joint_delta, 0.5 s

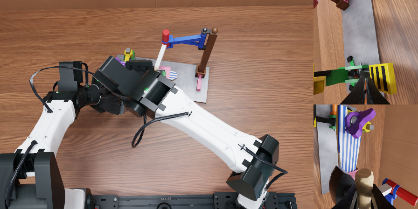R joints 55 111 112 -64 36 -44, 351 61 255, 70 -5 -71, 71 1 70, 16. L joints 0 90 52 -22 39 109, 352 144 113, 38 -64 -67, -72 24 -65, 0. Camera 27 32 912, 33 -1 -95, -2 -100 0

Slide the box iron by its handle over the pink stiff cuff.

R478556580483497478484
